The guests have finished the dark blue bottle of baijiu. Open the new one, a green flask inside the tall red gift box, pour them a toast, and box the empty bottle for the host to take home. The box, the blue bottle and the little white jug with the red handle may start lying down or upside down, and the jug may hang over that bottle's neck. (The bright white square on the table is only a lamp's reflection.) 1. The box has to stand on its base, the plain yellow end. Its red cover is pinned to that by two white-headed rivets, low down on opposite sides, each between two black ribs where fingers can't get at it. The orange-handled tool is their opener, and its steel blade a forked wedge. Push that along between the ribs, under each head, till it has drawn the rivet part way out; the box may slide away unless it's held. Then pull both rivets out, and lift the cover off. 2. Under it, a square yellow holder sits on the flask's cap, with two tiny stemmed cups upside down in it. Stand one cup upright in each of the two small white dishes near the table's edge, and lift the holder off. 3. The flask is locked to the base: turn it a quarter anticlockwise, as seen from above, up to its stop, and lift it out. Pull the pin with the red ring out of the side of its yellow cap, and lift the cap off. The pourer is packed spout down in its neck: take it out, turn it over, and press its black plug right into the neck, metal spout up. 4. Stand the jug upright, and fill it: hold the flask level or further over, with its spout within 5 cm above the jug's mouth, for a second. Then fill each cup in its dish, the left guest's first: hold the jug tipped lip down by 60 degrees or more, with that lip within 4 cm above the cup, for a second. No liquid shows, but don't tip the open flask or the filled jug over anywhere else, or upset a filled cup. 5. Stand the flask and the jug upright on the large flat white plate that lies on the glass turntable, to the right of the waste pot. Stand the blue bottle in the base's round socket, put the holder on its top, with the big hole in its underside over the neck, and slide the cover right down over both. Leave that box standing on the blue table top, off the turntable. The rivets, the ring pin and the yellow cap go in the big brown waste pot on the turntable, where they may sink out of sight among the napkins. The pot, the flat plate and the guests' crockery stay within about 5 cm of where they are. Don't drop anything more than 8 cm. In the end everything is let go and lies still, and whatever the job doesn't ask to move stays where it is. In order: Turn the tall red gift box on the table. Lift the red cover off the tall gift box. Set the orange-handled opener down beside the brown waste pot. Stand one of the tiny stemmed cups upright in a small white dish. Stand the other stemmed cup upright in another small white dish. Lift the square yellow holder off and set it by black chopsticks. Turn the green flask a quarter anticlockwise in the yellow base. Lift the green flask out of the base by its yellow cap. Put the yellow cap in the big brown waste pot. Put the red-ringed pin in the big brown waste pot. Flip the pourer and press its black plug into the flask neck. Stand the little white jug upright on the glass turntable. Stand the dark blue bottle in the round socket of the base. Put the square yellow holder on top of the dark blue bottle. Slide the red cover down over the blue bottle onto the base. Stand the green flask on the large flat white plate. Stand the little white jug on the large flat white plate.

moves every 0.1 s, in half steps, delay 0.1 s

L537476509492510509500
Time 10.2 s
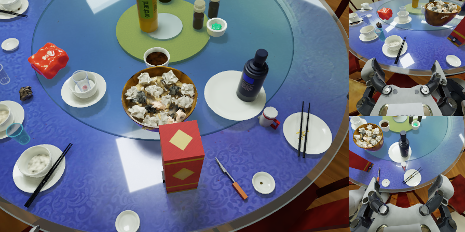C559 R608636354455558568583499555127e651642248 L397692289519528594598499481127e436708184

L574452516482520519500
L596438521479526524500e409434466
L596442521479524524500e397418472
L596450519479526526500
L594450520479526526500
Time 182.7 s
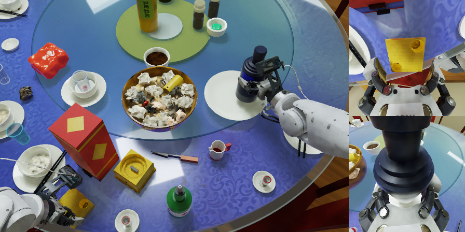C559 R559690404456526586589501545087e610626290 L420724301521594527579500438119e392644210

R448460453505484505490 L504516503502500500460
R450460454505486505490 L500506500502500500460
R448462451503484507490 L500500498500498500460
R463464468505490505490 L498500500500498500460
R465464471505490505490 L498500500500500500460
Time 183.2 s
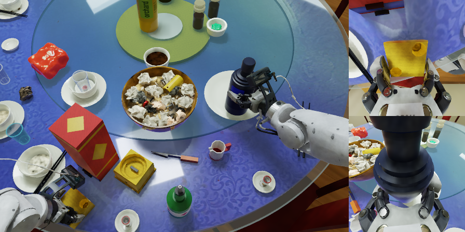C559 R549688392446526580583503555087e612621287 L420726302521594528579500438096e392644211

R455464461505486505490 L498500500500500500460
R444462451505484505490
R463464468505490505490
R463464468505488505490
R455464461505486507490
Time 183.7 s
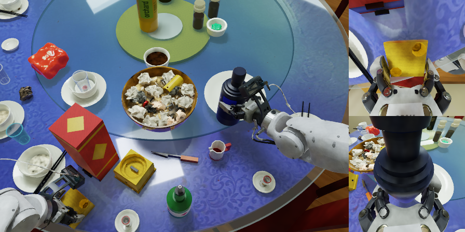C559 R540687380437527573577505564087e612618284 L420726302521594528579500438096e392644211

R445466449503484507490
R459466468503490505490
R457462467505488505490
R451464460505486505490
R441466448505482507490
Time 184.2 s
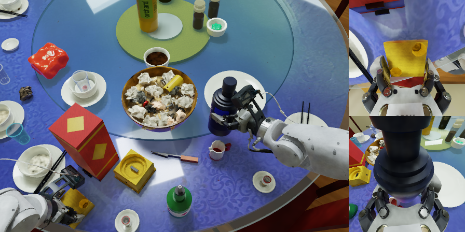C559 R531687369430528566570507571087e613616282 L420726302521594528579500439096e392644211

R457466467505488507490e507496493
R457466471505490507490
R448466463505486507490
R436468451505482507490
R456470473507488507490
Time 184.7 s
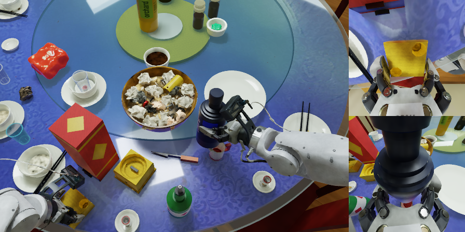C559 R520685358422527557561509579087e612615282 L420726302521594528579500439096e392644211

R454472477507488507490
R443474469506486509490
R429470458508482510490
R454474475507488507490
R453474481506488509490
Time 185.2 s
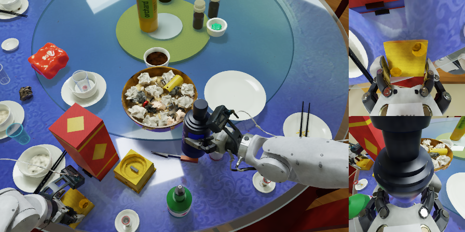C559 R508685348415523547550509586087e607615284 L420726302521594528579500439096e392644211

R439474478508486512490
R423472467508482512490
R450474482506490509490
R449474488508490510490
R438474486512486512490
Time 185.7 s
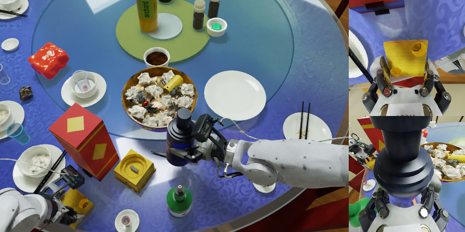C559 R496685342409518538540509591087e601618289 L420726302521594528579500439096e392644211

R421474477511482514490
R447476488508490512490
R447474490508490512490
R435474488510486512490
R420474481511482514490
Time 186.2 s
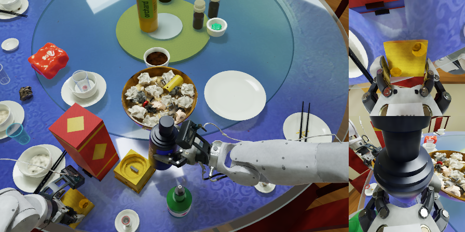C559 R481685337404511527528506596087e593623293 L420726302521594528579500439096e392644211

R445474489508488512490
R447476490508490512490
R435476488511488514490
R430476482510486514490e458532516
R451486491506490511490
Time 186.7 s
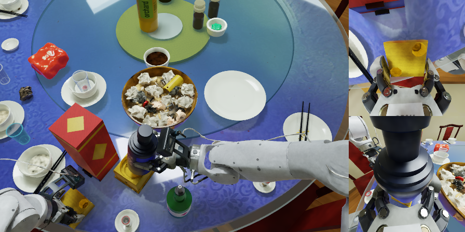C559 R468686332402504517517502599087e583628297 L420726302521594528579500439096e392644211

R467494500506494511490
R483504503504498509490
R491508504503500507490
R505496505e488496498
R514494501e495484495
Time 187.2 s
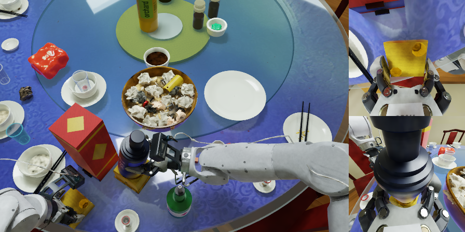C559 R463689331401499513513500599087e579634299 L420726302521594528579500439096e392644211

R520492500
R520484500
R499478504501500494490
R480484508499500482490
R478480506500500488490
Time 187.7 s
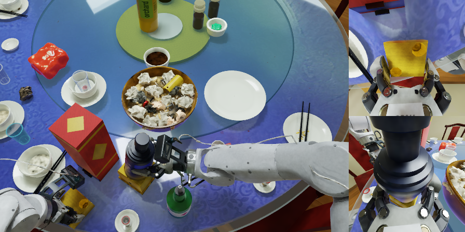C559 R466693331401510513513501599087e578631298 L420726302521594528579500439096e392644211

R481480504502500490490
R478482506500500490490
R478480506502498490490
R480480506502500492490
R485482505
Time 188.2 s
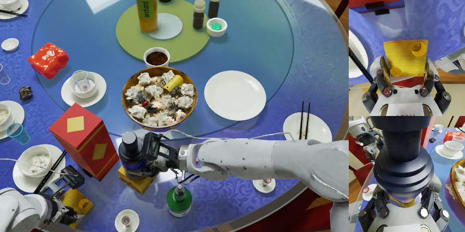C559 R463695331403523513513501599087e575626296 L420726302521594528579500439096e392644211

R489486504
R491490504
R491494504
R491492502
R494492501
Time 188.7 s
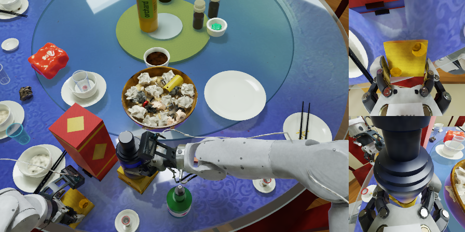C559 R462694331403522513513501599087e574626296 L420726302521594528579500439096e392644211

R496492501
R496492501
R496492501
R496492501
R496494501
R496494501
R498494502
R498494502
R498494502
R498494502
R498494500
R500494500
R500496500
R500496502
R500496502
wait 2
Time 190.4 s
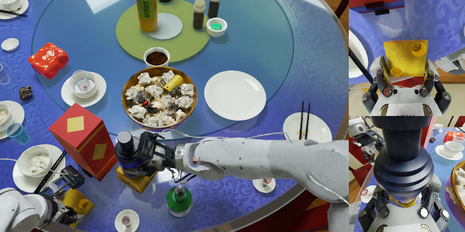C559 R461694332403522513513500599086e574626296 L420726302521594528579500439096e392644210

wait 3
R500506500 L500472498
R500512500 L502444498
R500514500500500500530 L509424504503502496490
R500510498500500500530 L516422501503504493490
R502510498500500498525 L512438500505502495490
R532512492499498496507 L515440497505502493490
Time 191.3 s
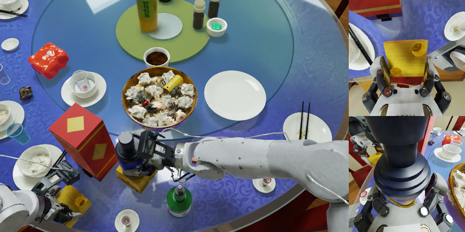C559 R461693332403519513514500599112e574626296 L422713301524593527579498438096e392643207

R559508489 L522434492504502489490
R573508490 L522426494504502489490
R567500489496498497500 L522426494504502489490
R563490492498494502500 L522426494506504489490
R562486498499492504500 L522426494506504489490
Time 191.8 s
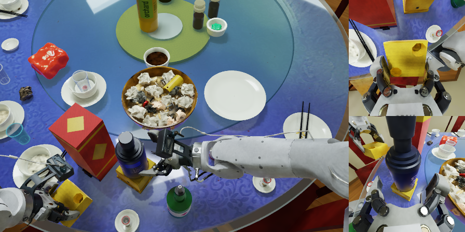C559 R473688331402517511511499599115e583622294 L427696298534590529577491437096e393642203

R539502499 L515454497505502495490
R545486500497494506500 L522444502505500493490
R564462498497486514500 L535420499504502489490
R583454504499488518500 L544406513510502490490
R586456500501492516500 L550412524512500490490
